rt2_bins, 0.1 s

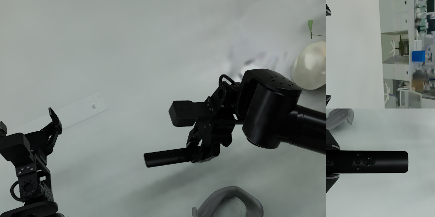R 304 -94 118, -22 51 -83, 92 -17 -35, 37. L 554 227 167, 94 -15 -30, -16 -99 -1, 107. Camera 212 37 1089, 22 -11 -97, -43 -90 0

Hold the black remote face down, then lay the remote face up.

0 122 132 147 146 140 127 255 126 126 133 134 124 123 0
